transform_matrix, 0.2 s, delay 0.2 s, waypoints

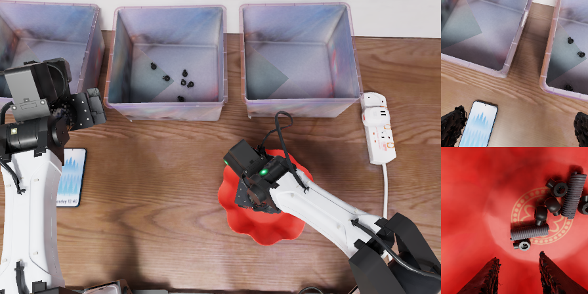R 243 -45 60, 6 3 -100, -20 -98 -5, 32. L 390 345 250, 62 15 -77, 23 -97 0, 89. Camera 57 45 914, 35 0 -94, 2 -100 1
right matrix: 0.977 -0.204 0.064 0.243 -0.206 -0.978 0.034 -0.045 0.055 -0.046 -0.997 0.060; gripper: 0.032
left matrix: 0.754 0.229 0.616 0.390 0.177 -0.973 0.145 0.345 0.633 0.000 -0.774 0.250; gripper: 0.089

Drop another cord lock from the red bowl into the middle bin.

right matrix: 0.980 -0.193 0.055 0.233 -0.196 -0.979 0.049 -0.047 0.044 -0.058 -0.997 0.062
left matrix: 0.756 0.224 0.615 0.390 0.175 -0.975 0.140 0.345 0.631 0.002 -0.776 0.249
